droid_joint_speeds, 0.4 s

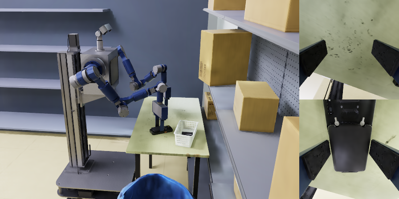R joints -64 116 79 -79 -19 111 -14, 412 -88 37, 0 -1 -100, 49 -87 1, 66. L joints -119 -105 128 -95 -8 126 -75, 422 189 87, 0 0 -100, 50 -87 0, 79. Camera 519 -1776 857, -10 93 -34, 99 10 0

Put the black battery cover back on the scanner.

[-0.01, 0.00, 0.00, 0.01, 0.00, -0.02, 0.00, 0.40, 0.00, 0.00, 0.00, 0.00, 0.00, 0.00, 0.00, 0.07]
